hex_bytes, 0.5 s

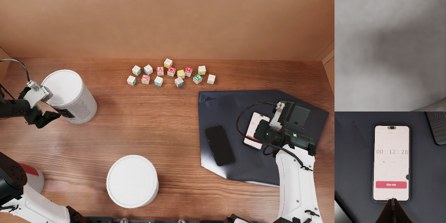R 343 708 239, 20 88 43, 90 0 -43, 0. L -442 705 337, 40 81 43, 67 6 -74, 96. Camera 856, -1 91 41, 100 1 0

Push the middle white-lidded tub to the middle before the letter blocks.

800800800800800800FFFA5D875A195F3865A8B012
